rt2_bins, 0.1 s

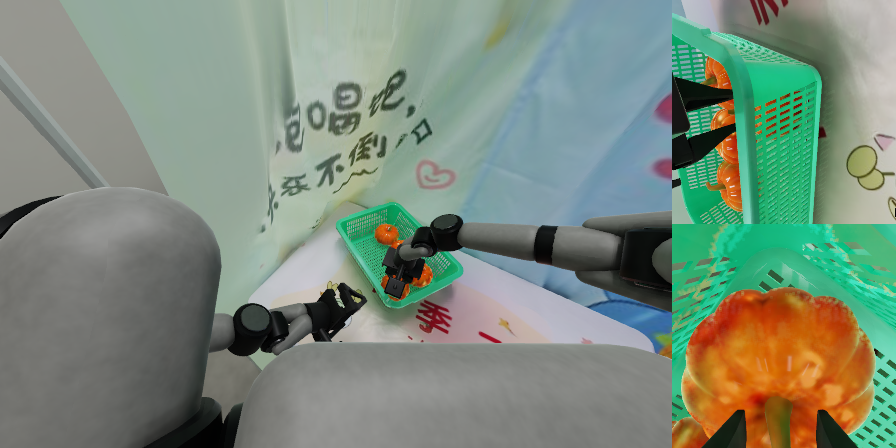R 431 -122 73, -1 1 -100, 44 90 1, 27. L 301 22 147, 36 -73 -58, -26 52 -81, 89. Base. Camera 66 61 686, 69 0 -72, 0 -100 1

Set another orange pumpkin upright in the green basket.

0 129 128 144 129 125 131 174 128 128 128 128 128 128 0 128 128 128
